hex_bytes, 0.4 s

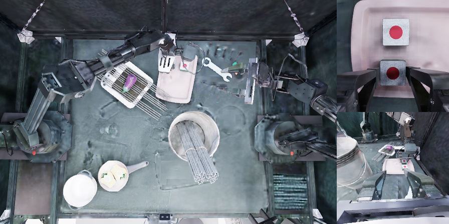R 205 718 198, -93 34 14, 15 -1 99, 52. L 30 860 310, 25 97 -5, -17 0 -98, 36. Camera 882, 2 99 12, 100 -2 0

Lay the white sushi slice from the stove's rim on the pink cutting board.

80080080080080080001080C7FE804807804800657
